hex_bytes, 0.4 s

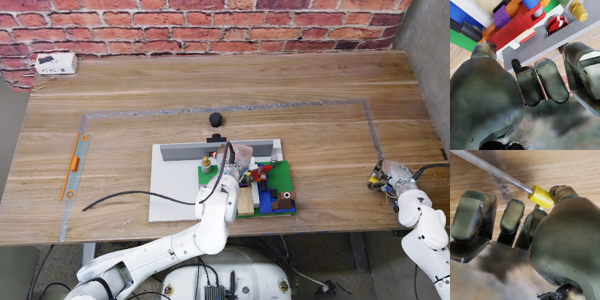R 461 1073 484, -44 84 32, -60 -1 -80, 17, tips 43 -147 237, 44 -173 237, 32 -140 150, 53 -143 142, 67 -149 120. L 68 966 470, 29 95 12, -13 -9 99, 34, tips -8 144 239, -7 188 237, 4 149 142, 22 154 132, 41 162 118. Camera 1123, 0 88 48, 100 0 0

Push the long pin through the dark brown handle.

4DE9A158657660D816FFF8008008008008008008008008008008008008008008008008008008008008009E9800800800800800800800800800800800800800800800
